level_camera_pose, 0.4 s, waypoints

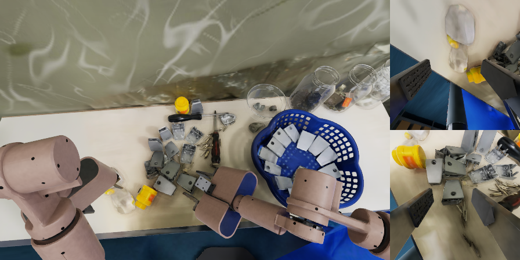R -10 612 95, -55 76 34, 52 -1 85, 65. L -249 565 58, 0 100 3, 74 -2 67, 82. Camera 667, -1 91 40, 100 1 0
R498653274445576534552499585065 L438641264500600503574498567082

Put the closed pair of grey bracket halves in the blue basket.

R494661276445576534552500586066
